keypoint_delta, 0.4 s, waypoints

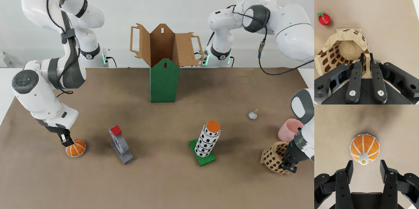R -334 762 376, 1 100 1, 48 1 -88, 51. L 504 791 285, 0 100 -5, -48 -5 -88, 15. Camera 878, 2 81 58, 100 -2 0

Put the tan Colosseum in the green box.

R500500500502500496497500504 L499494502506501512492500486
